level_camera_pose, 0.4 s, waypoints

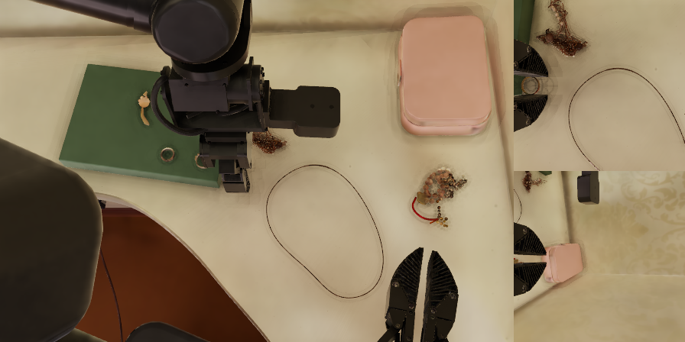R 104 670 163, 21 28 94, 97 3 -23, 8. L -98 840 335, 0 100 0, -4 0 -100, 21. Camera 870, -8 93 37, 100 9 0
R526667291521528594597503477008 L476710334500600500496500400021

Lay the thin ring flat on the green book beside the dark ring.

R526668291521528594597502477007 L475709334500600500496500400014
